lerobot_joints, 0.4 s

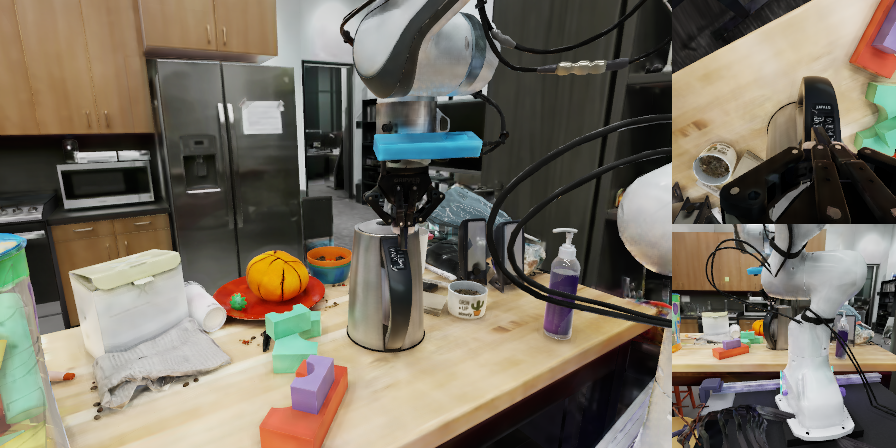R joints -30 -34 38 -150 24 121 25, 380 62 219, 0 0 -100, 57 82 0, 0. Camera -25 515 408, 76 -60 -26, -62 -78 -2
{"j1.pos": -30.1, "j2.pos": -34.3, "j3.pos": 37.8, "j4.pos": -150.5, "j5.pos": 24.2, "j6.pos": 121.1, "j7.pos": 24.9, "grip.pos": 0}

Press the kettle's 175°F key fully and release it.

{"j1.pos": -30.5, "j2.pos": -33.0, "j3.pos": 38.4, "j4.pos": -150.6, "j5.pos": 24.2, "j6.pos": 122.6, "j7.pos": 24.9, "grip.pos": 0}
